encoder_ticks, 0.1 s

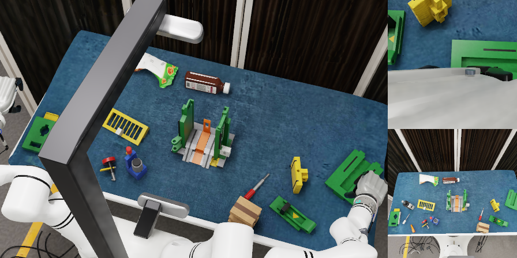R joints 12 -67 33 -74 -54 21 -1, 426 -506 92, 21 50 -84, 92 -39 0, 38, tips -14 74 141, -26 128 140, -27 81 80, -45 84 77, -63 89 72. L joints 10 -45 -23 -118 72 72 30, 316 493 271, 45 -11 -89, 88 20 43, 43, tips 12 73 141, 25 131 141, 30 85 81, 49 88 78, 67 93 74. Camera -295 -242 1502, 47 16 -87, 31 -95 0
2184,1284,2425,1205,1435,2287,2036,38,-14,74,141,-26,128,140,-27,81,80,-45,84,77,-63,89,72,2162,1531,1782,703,2866,2872,2389,43,12,73,141,25,131,141,30,85,81,49,88,78,67,93,74

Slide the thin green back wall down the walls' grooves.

2214,1258,2384,1234,1496,2320,1987,46,-14,74,140,-26,128,140,-27,81,80,-45,84,77,-63,89,72,2162,1531,1782,703,2866,2872,2389,47,12,73,141,25,131,141,30,85,81,49,88,78,67,93,74
